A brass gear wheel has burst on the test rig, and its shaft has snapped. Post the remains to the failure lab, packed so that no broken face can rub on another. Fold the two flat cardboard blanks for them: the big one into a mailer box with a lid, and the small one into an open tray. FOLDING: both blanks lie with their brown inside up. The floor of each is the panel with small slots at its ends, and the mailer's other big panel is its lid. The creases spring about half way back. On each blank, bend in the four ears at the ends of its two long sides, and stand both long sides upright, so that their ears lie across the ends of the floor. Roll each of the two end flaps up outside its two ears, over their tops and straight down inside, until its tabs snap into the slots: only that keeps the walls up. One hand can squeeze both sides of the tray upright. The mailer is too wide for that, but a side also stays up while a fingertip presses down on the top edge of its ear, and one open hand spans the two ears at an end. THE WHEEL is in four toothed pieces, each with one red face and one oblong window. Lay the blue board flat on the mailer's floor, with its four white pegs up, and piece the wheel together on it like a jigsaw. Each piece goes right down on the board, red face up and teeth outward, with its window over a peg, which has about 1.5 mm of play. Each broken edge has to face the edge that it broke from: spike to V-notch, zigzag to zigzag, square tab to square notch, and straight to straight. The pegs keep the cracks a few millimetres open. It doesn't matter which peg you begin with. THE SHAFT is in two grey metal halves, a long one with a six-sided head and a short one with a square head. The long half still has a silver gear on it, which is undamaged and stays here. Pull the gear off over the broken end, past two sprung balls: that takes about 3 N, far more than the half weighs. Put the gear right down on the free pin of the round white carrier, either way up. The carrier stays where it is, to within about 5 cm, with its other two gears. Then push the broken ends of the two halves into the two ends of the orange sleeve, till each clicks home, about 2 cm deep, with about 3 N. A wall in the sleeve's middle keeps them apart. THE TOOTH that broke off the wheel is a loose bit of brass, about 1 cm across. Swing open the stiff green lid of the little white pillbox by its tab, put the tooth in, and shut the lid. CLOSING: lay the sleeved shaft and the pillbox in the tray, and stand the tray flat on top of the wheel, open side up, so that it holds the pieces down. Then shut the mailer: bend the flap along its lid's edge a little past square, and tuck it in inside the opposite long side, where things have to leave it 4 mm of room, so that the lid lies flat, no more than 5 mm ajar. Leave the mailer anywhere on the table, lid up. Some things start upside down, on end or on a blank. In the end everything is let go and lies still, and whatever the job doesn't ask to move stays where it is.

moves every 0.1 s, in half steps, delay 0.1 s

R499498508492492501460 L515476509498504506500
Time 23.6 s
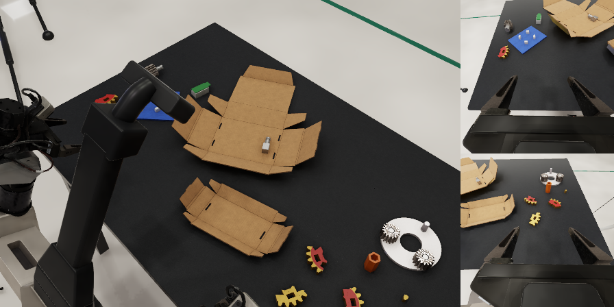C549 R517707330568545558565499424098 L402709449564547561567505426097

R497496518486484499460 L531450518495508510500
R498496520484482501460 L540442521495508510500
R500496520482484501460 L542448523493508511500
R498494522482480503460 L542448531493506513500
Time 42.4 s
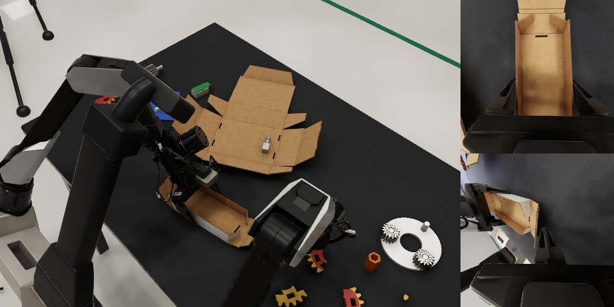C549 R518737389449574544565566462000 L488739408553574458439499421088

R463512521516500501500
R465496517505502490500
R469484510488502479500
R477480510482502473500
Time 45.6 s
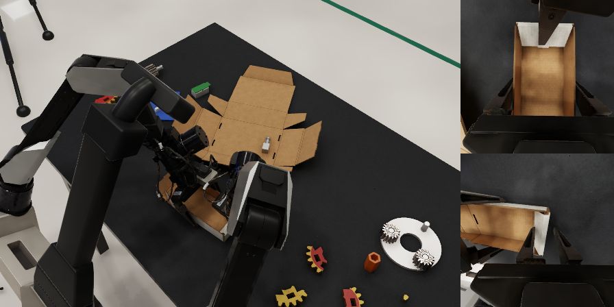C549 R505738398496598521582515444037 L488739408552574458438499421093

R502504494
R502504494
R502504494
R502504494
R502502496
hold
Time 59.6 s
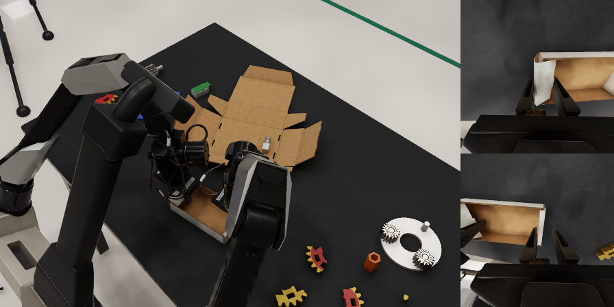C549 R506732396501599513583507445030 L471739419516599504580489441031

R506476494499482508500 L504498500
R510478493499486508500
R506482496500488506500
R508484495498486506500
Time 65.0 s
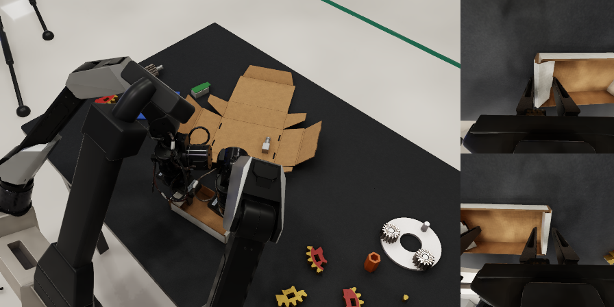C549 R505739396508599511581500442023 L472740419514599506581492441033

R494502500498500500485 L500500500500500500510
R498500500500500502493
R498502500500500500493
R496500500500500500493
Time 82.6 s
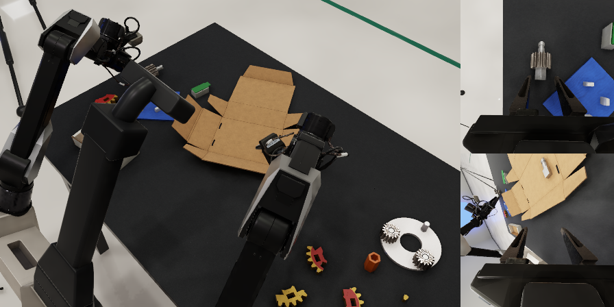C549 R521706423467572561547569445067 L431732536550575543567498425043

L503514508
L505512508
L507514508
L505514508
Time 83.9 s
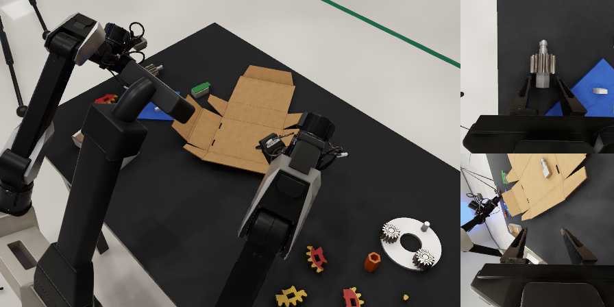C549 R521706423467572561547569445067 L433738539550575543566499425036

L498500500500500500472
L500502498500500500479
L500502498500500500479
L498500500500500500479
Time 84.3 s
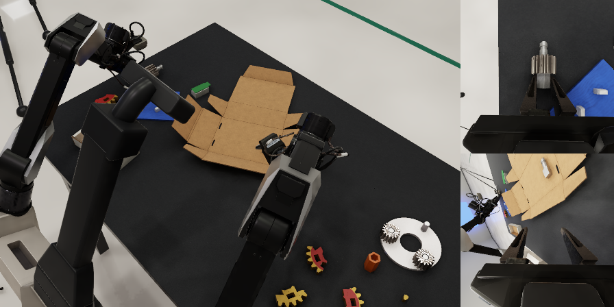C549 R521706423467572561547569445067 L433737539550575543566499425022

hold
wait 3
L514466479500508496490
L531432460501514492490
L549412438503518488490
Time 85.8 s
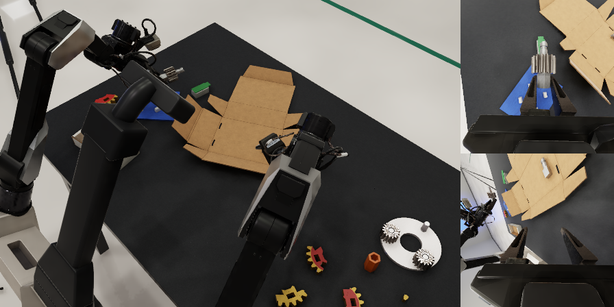C549 R521706423467572561547569445067 L454717510567568530548491413022

L543476453507510489490
L553480436505514488490
L535478461505508490490
L533478461505508490490
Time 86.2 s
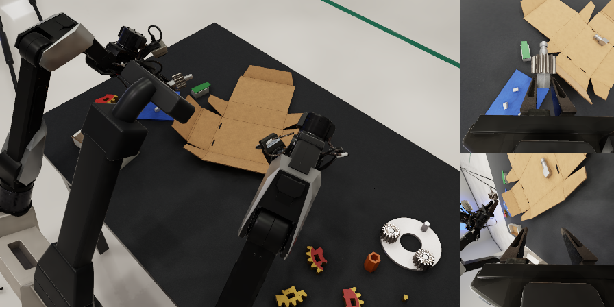C549 R521706423467572561547569445067 L461716500572564527542490410022

L543480453505508490490
L553482436505514488490
L535480459505510490490
L533482461505508490490
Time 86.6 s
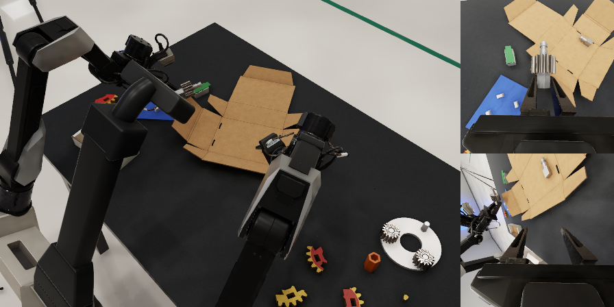C549 R521706423467572561547569445067 L468715491576561523537490407022

L543482455505508490490
L553482436503512486490
L535482461503508490490
L533486461503508490490
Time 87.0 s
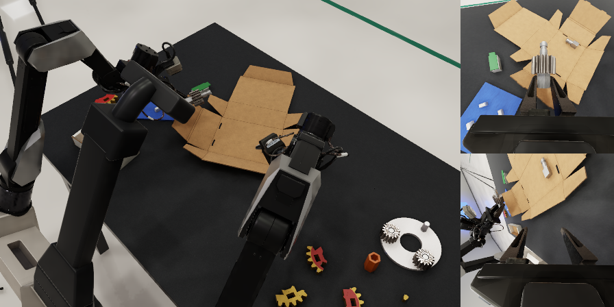C549 R521706423467572561547569445067 L474715482579557520531489406022

L541488453505508490490
L553488434503512488490
L535488459503508490490
L535488461503508490490
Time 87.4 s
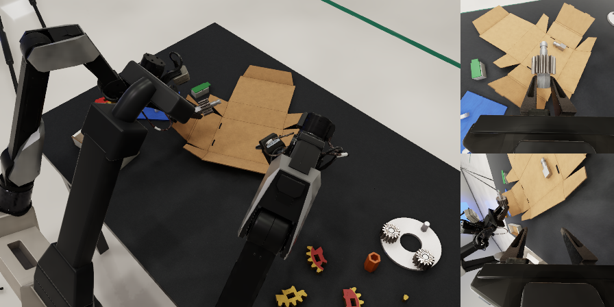C549 R521706423467572561547569445067 L481715472583554517526490404022

L543488453505508488490
L553486434503514486490
L533490459501508492490
L533494461503506492490
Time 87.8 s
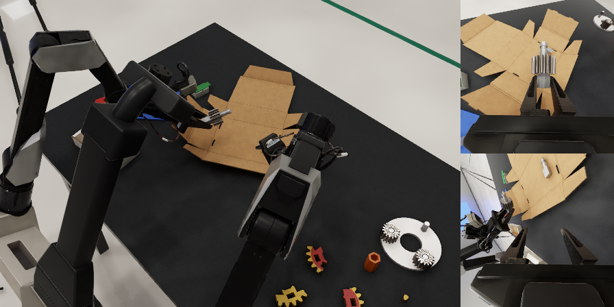C549 R521706423467572561547569445067 L488715463586550512520490403022

L545490454505506488490
L555494436503512484490
L537494461503508490490
L535500463503506490490
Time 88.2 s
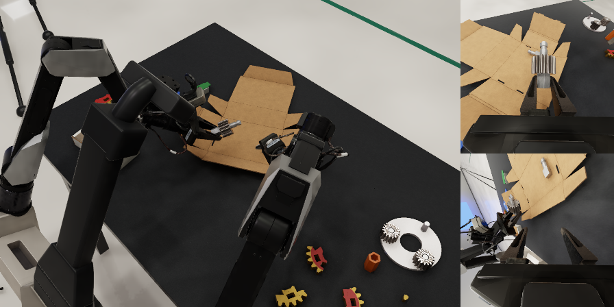C549 R521706423467572561547569445067 L495716454588546509515491402022

L543498455503506486490
L551502438503512484490
L535502459503508492490
L535502461501506490490
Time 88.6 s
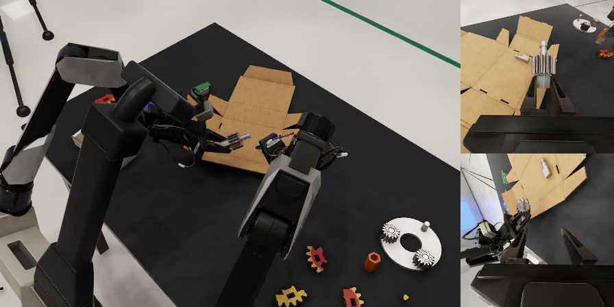C549 R521706423467572561547569445067 L501719445591541505509492401022

L545498454503506486490
L548500444503508486490
L535504459501506490490
L528488470501504490490
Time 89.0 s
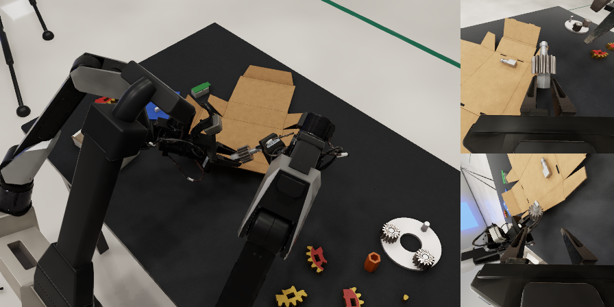C549 R521706423467572561547569445067 L507722436593537501504493400022

L526472474503504490490
L526462474503504488490
L523466480501502488490
L519472485501502490490
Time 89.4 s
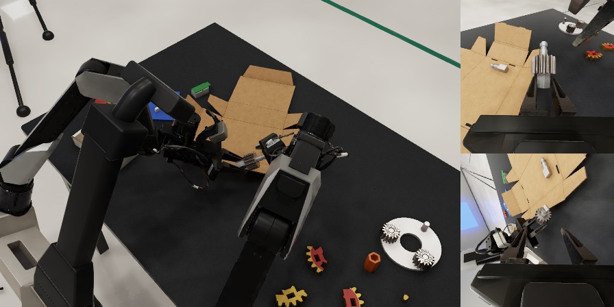C549 R521706423467572561547569445067 L511721431594535499501494400022

L517474487501502492490
L515472489499502492490
L515472489499502490490
L515472489501502490490
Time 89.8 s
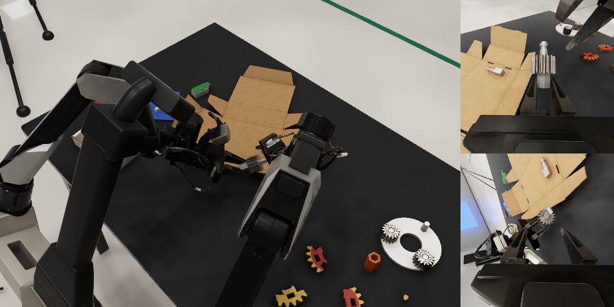C549 R521706423467572561547569445067 L513720428594534498500494400022

L513472489501502490490
L512474495499500492490
L510476499499498492490
L508476501499498492490
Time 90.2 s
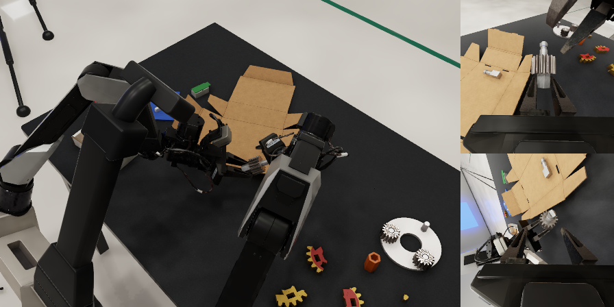C549 R521706423467572561547569445067 L514719426594533497498495400022

L506478502499500492490
L506476502501500492490
L506476502502500494490
L504482502
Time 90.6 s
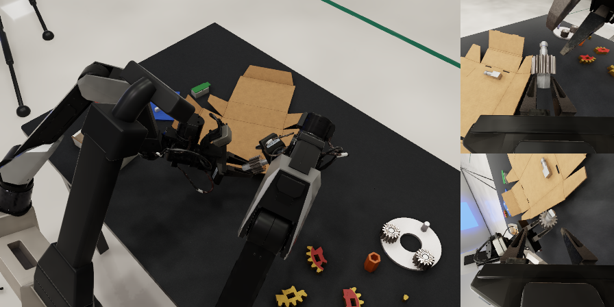C549 R521706423467572561547569445067 L514718426595532497499495400022

L504486502
L502492502
L502494500
hold
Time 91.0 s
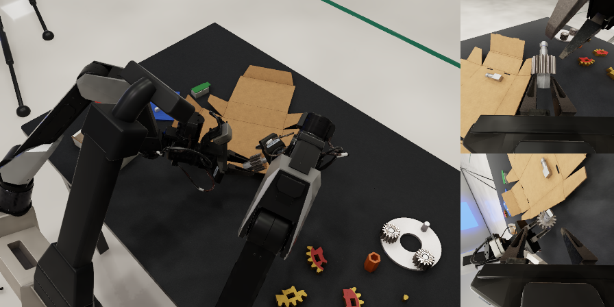C549 R521706423467572561547569445067 L515717426595530497499495400022

hold
hold
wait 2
R496512506502502502500
R493524515
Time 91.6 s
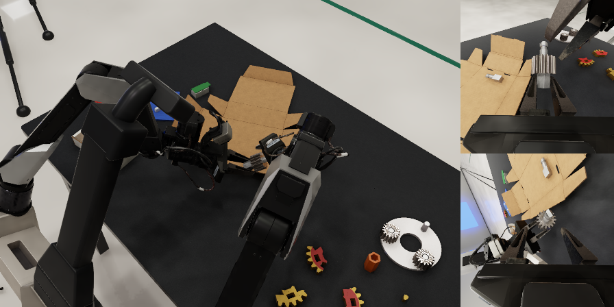C549 R521706423467572561547569445067 L515716426595530497499495400022

R493520509
R491518509500502502500
R493518511
R493520511
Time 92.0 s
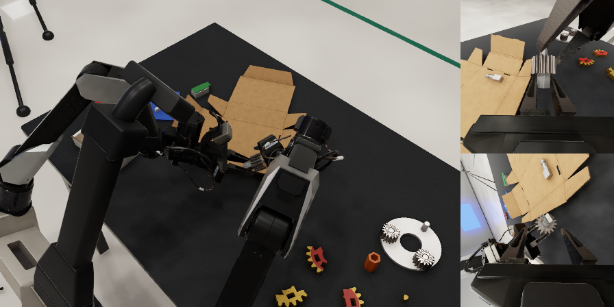C549 R520709425467570563545571446067 L515716426595530497499495400022

R497514508500502500500
R494514506
R495512508
R495514510
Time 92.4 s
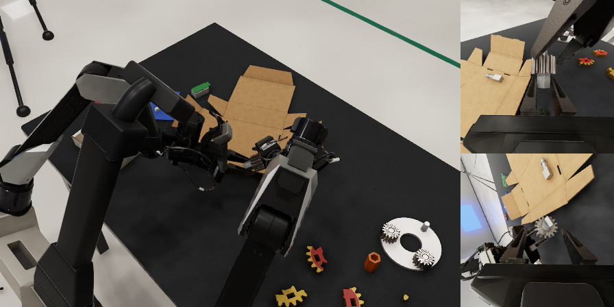C549 R519711427468570564545571446067 L515716426595530497499495400022

R495516510
R495512510
R496506506
R498502502
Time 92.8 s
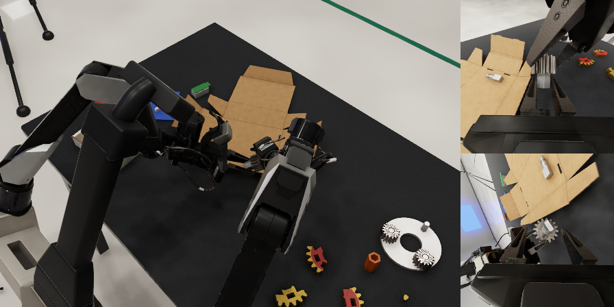C549 R518714428467570564545571445067 L515716426595530497499495400022

R500502502
hold
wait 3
R500500500500500500460
R500500500500500500460
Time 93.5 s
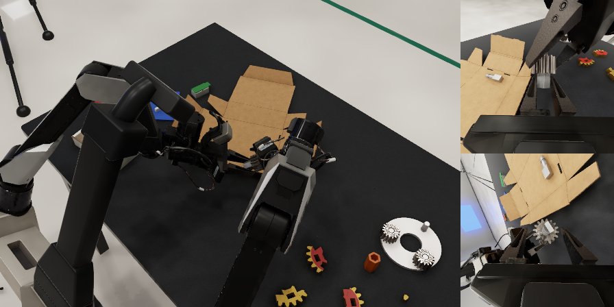C549 R518714429468570564545571445060 L515716426595530497499495400022

R500500500500500500464
R500498500500500502475
R500498500500500500475
R500498500502498500475
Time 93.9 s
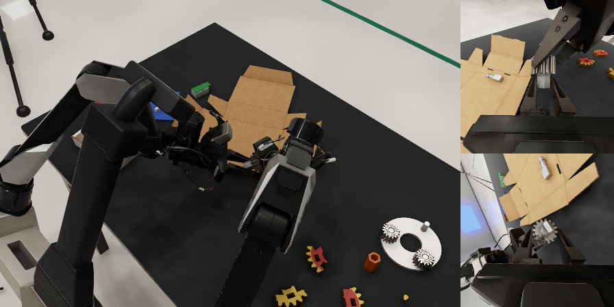C549 R519714429468570563545570445043 L515716427595530498499495400022

hold
hold
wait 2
R506496500 L496504500
R510496499 L492508501
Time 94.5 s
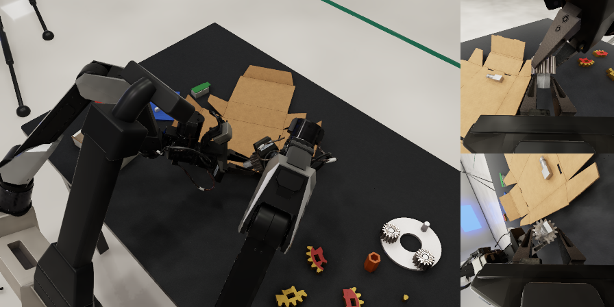C549 R519714429468570564545571445043 L515716427595530498499495400022

R516490501 L484512501
R526488500 L480518504
R532488502 L476524502
R540490501500506494490 L476526500
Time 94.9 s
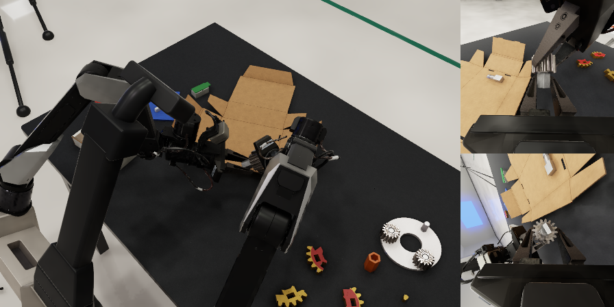C549 R518713428463569562544572446043 L514715426596527497499495400022

R540488503502508494490 L480526502
R524490502 L484518503
R520492500 L484518501
R520490500 L484520501
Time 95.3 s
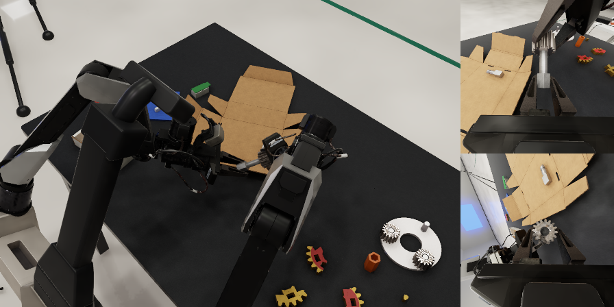C549 R523711428466570563544571445043 L511717426596528497498495400022

R518492501 L486518503
R512496503 L490516503
R508500501 L494514502
L494516500
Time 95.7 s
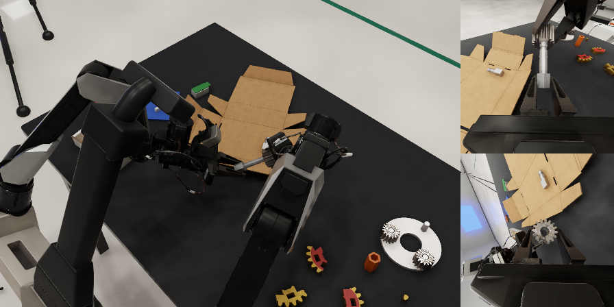C549 R526710428467570563544571445043 L509718426596528497498495400022

R502494500 L494516502
R502494500 L494516502
R502496502 L496514500
R502496502 L496512500
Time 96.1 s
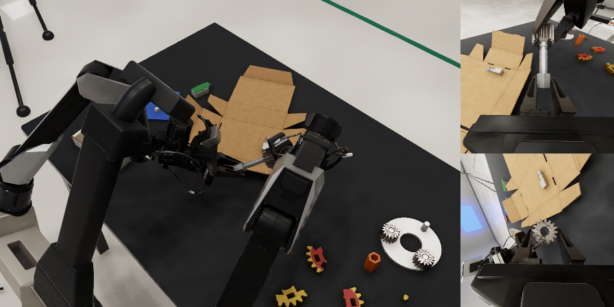C549 R526710428467570563544570444043 L509718426596528497498495400022

L498508500
L498506500
L500504502
hold
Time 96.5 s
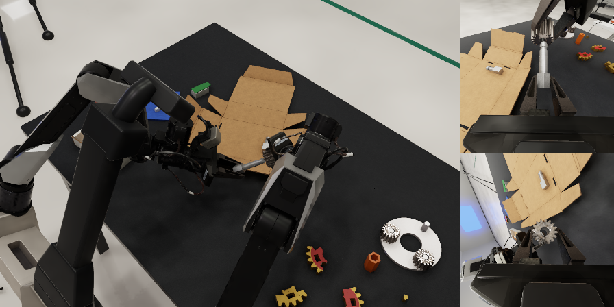C549 R526710429468570563544571445043 L509719426596529497498495400022

hold
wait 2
R527502490497504492490
R557504480497508482490
R574506474496512478490
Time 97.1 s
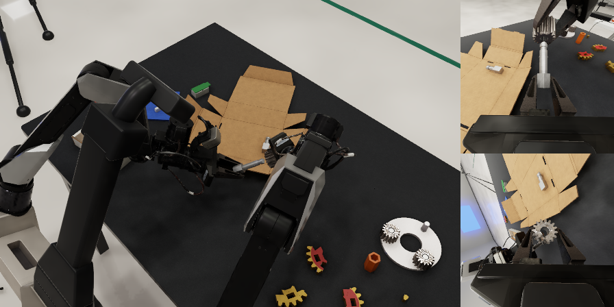C549 R529711427471572563546568444043 L509720426596529497498495400022

R545500485499508488490
R543500485497508488490
R557502482497510484490
R574504474496512480490
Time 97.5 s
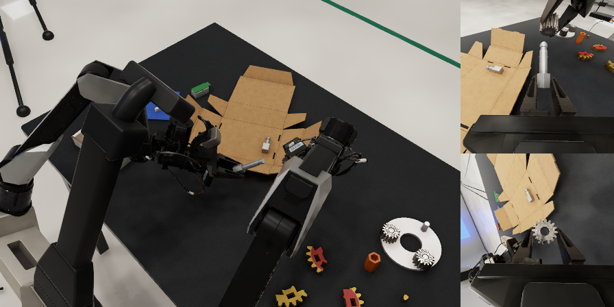C549 R540712424483576563550562439043 L508720426596529497498495400022

R547500484499508488490
R543500487497508488490
R557502482497508482490
R574506476494512478490
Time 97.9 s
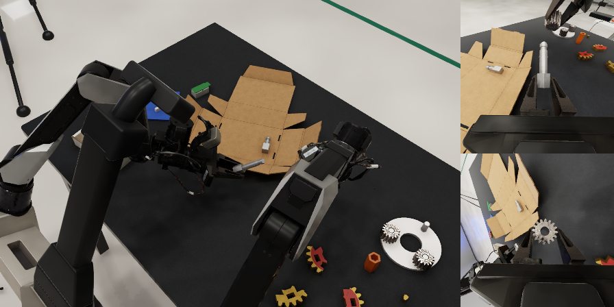C549 R551712420494578562552555435043 L508720426596529497498495400022

R547506484497508488490
R543506487497508488490
R557508482497508484490
R574510474495512480490
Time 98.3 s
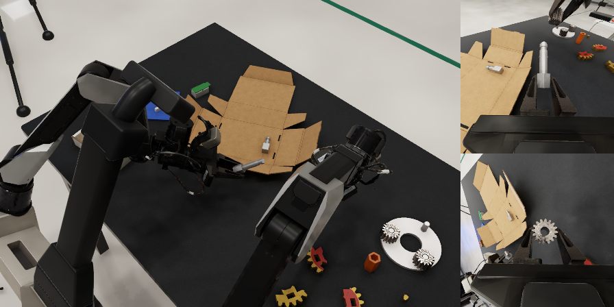C549 R562713416507580560554547431043 L508720426596529497498495400022

R547508486497508488490
R545508489497508488490
R559510484495508482490
R576510474492512479490
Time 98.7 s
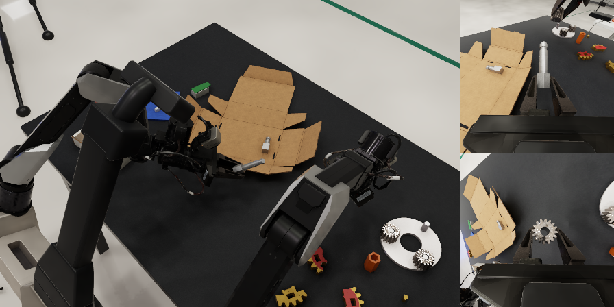C549 R573714412519580557555539426043 L508720426596529497498495400022

R547510484495508488490
R545510487497508488490
R559510482495510484490
R576510474495512480490
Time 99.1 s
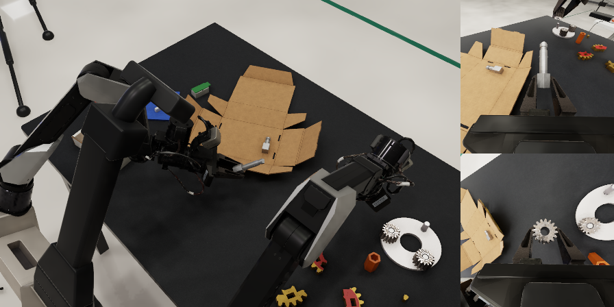C549 R584715409531579552554531422043 L508720426596529497498495400022

R547508484497508488490
R545510485495508488490
R559508482493510484490
R576510474492512479490
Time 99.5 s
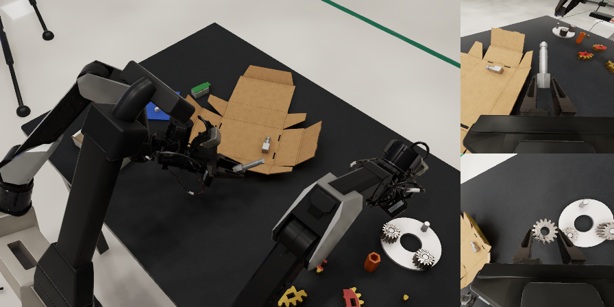C549 R595716405541578548552523418043 L508720426596529497498495400022

R551512482495508486490
R547514484495508488490
R561510481495510484490
R576510474495512480490
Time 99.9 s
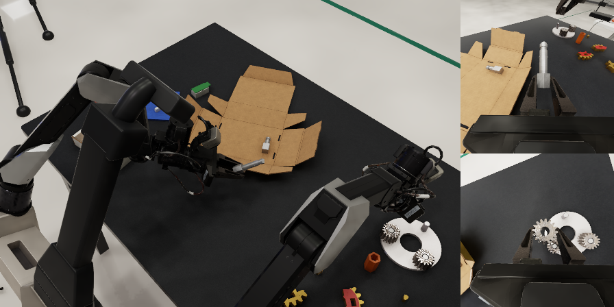C549 R606717401552574542549514414043 L508720426596529497498495400022

R549512482495508488490
R541520485495508488490
R543522487495510486490
R545524485495510484490
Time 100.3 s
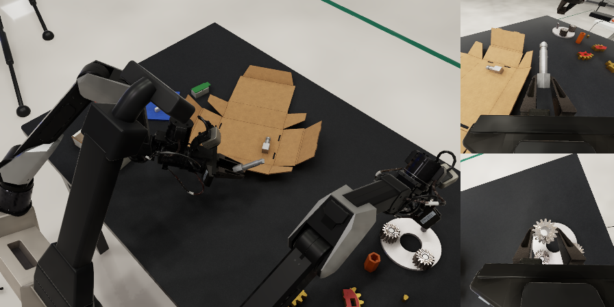C549 R616718397562570536545506411043 L508720426596529497498495400022

R539524485493508488490
R523518490496506494490
R512518497
R504520498
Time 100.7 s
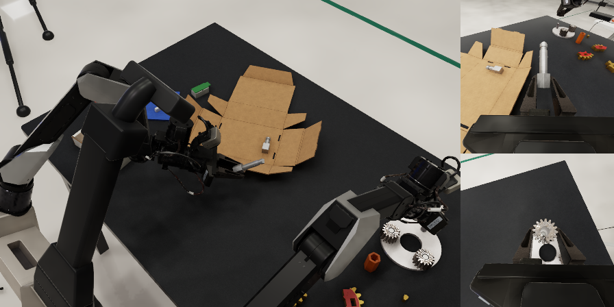C549 R621722396568567531542501409043 L508720426596529497498495400022

R502520498
R502518498
R502514500
R502514500
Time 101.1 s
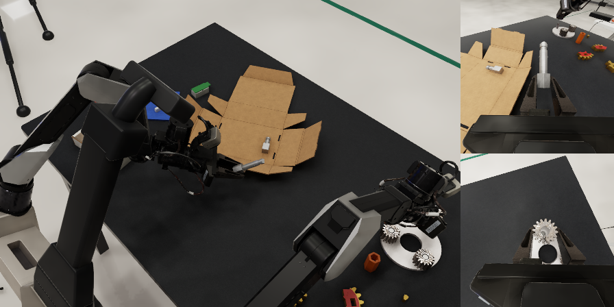C549 R622725395568567531541500409043 L508720426595529497498495400022

R500518500
R502512500
R502508500
R502504500
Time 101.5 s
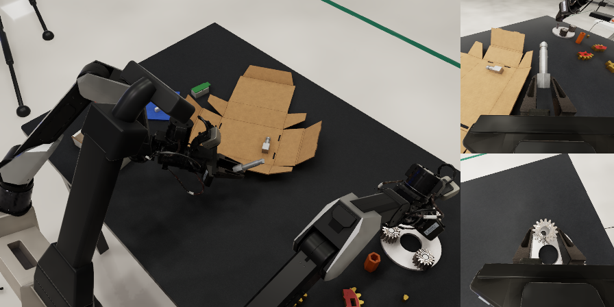C549 R622728395568567531541500409043 L508720426595530497498495400022

hold
hold
hold
hold
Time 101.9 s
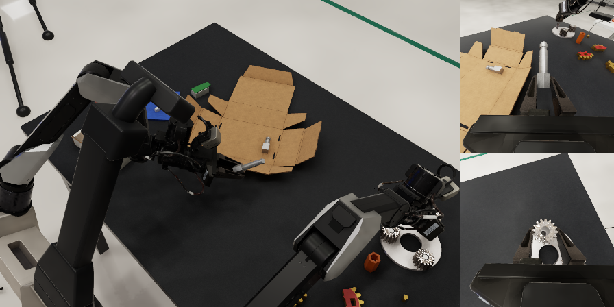C549 R622728395568566531541500409043 L508720426595530497498495400022

hold
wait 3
R498508500
R498514498
R496516498
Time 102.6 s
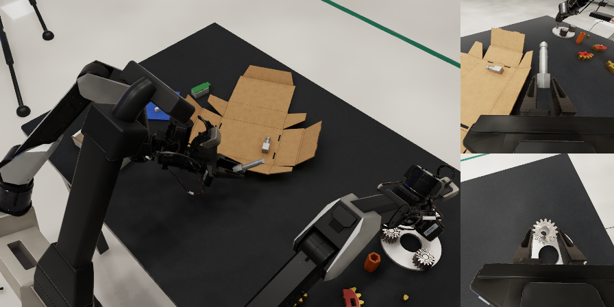C549 R622729395568566531541500409043 L508720426595530497498495400022

R498512500
R500512500
R500516500
R500522500
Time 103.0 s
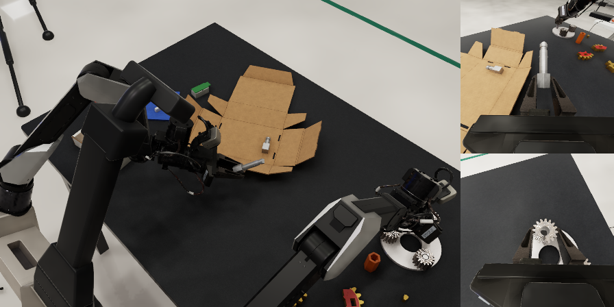C549 R622731395569566531541500409043 L508720426595530497498495400022

R500522500
R500518500
R498516500
R500516500
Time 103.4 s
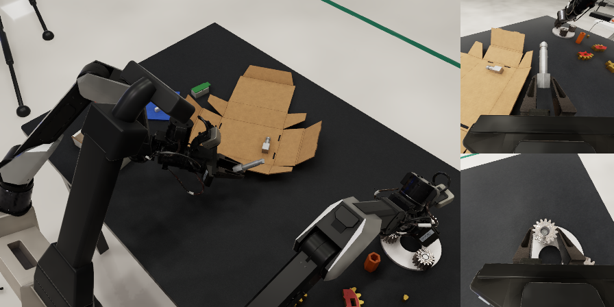C549 R622735395568566531541500409043 L508720426595530497498495400022

R500516500
R500512498
R498506498
hold
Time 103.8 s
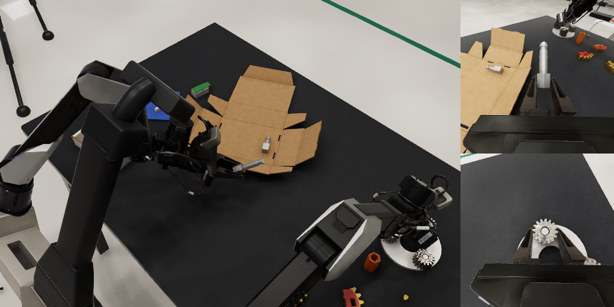C549 R622737395568566531541500409043 L508720426595530497498495400022

hold
hold
R498502500498500500514 L500496498500514496490
R500502500498500500514 L502492498500528494490
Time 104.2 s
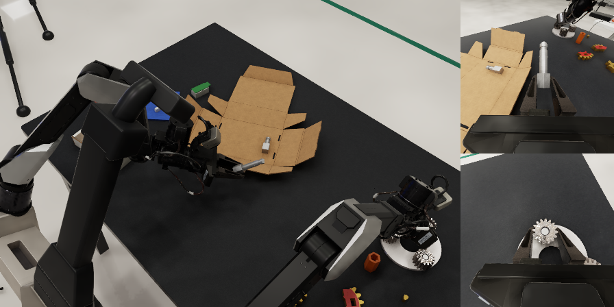C549 R622737395569566531541500409044 L508720426596529495496495400022

R488484495498498502511 L502492504501532492490
R475468488 L505482508501530490490
R475442486 L507484508501526490490
R477424490 L506484506501524490490
